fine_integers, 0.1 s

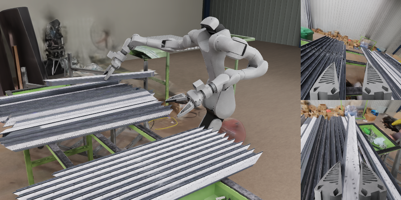R 530 -703 279, 63 -8 -77, -3 -100 8, 75. L 360 257 334, 94 0 -35, 13 -94 33, 119. Camera 1019 1682 955, -33 -88 -34, -94 35 0
52968,-70275,27897,28772,-26,10245,7542,35957,25702,33418,23885,4365,16534,11895

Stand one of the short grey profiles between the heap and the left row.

52983,-70223,30757,28737,68,10276,3456,35957,25702,33418,23885,4365,16534,11895
